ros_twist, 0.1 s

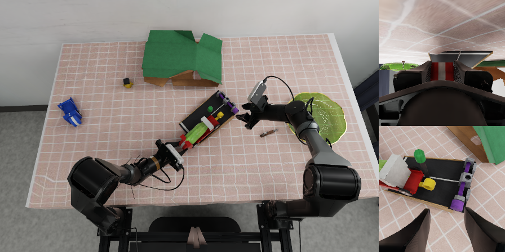R 362 -201 117, 38 56 -74, 83 -55 0, 43. L 253 38 39, 53 -72 -45, 80 60 0, 32. Camera -6 1 915, 37 0 -93, -4 -100 -2

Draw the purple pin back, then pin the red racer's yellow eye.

right_twist: {linear: {x: 0.000, y: 0.000, z: 0.000}, angular: {x: 0.00, y: 0.00, z: 0.00}}
right_gripper: {position: 0.043}
left_twist: {linear: {x: -0.003, y: 0.001, z: 0.001}, angular: {x: 0.00, y: 0.04, z: 0.07}}
left_gripper: {position: 0.000}
